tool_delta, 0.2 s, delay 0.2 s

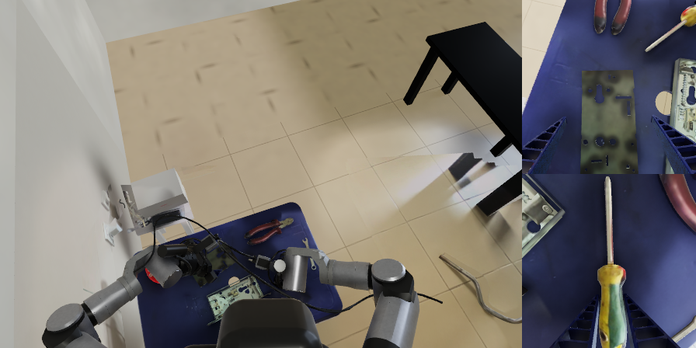R 70 1274 317, -17 96 24, 28 -18 94, 30. L -179 1230 344, 44 84 33, 60 0 -80, 103. Camera 1295, 0 87 49, 100 0 0

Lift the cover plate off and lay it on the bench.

R501502481500500500520 L512500479500500500501
